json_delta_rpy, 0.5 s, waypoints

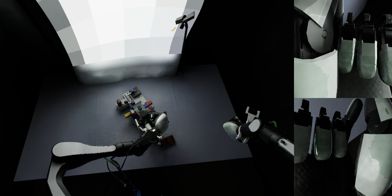R 321 -516 176, -27 -80 -54, -18 -50 84, 9, tips 51 91 63, 56 59 68, 21 75 0, 32 74 -16, 44 72 -32. L 432 -42 93, 30 17 -94, 48 -88 0, 4, tips 37 -87 64, 38 -60 70, 15 -76 5, 31 -74 -7, 46 -73 -20. Camera 135 9 953, 45 -5 -89, -11 -99 0

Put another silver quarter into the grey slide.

{"right": {"position": {"x": 0.5, "y": -2.5, "z": 1.3}, "rotation": {"roll": -0.4, "pitch": -0.1, "yaw": -0.1}, "grip": 0.08, "thumb": {"thumb_x": 0.0, "thumb_y": 0.3, "thumb_z": 0.1}, "index": {"index_x": 0.0, "index_y": -0.1, "index_z": 0.0}}, "left": {"position": {"x": 2.0, "y": -0.6, "z": -6.3}, "rotation": {"roll": -0.1, "pitch": -0.1, "yaw": -0.2}, "grip": 0.00, "thumb": {"thumb_x": 0.0, "thumb_y": -0.1, "thumb_z": 0.0}, "index": {"index_x": 0.0, "index_y": 0.1, "index_z": 0.0}, "middle": {"middle_x": 0.1, "middle_y": 0.0, "middle_z": 0.1}}}
